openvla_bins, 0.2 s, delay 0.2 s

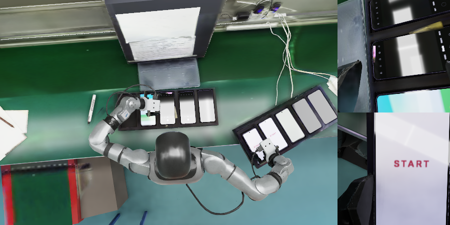R 430 171 1170, -24 -27 93, 86 -50 8, 75. L -46 -43 1164, 70 -4 71, -6 99 12, 79. Camera 1257, 0 -15 -99

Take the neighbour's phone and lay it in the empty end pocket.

128 128 128 128 128 128 197 130 128 128 125 130 125 255
